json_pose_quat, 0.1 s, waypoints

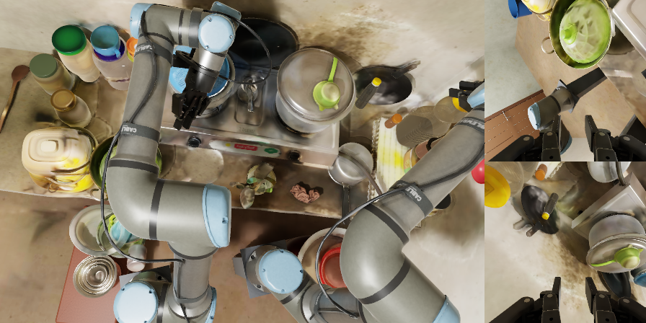R 343 -684 500, 63 21 -75, -37 93 -5, 33. L 437 0 316, -59 48 -65, 24 -66 -71, 33. Camera 76 9 1203, 25 -16 -96, -21 -97 11
{"right": {"position": [0.343, -0.684, 0.500], "rotation": [0.354, -0.188, 0.915, 0.044], "gripper": 0.033}, "left": {"position": [0.437, 0.000, 0.316], "rotation": [0.340, -0.877, -0.234, 0.247], "gripper": 0.033}}

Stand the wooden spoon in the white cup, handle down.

{"right": {"rotation": [0.352, -0.193, 0.915, 0.046], "gripper": 0.032}, "left": {"position": [0.507, 0.104, 0.299], "rotation": [0.318, -0.802, -0.446, 0.240]}}
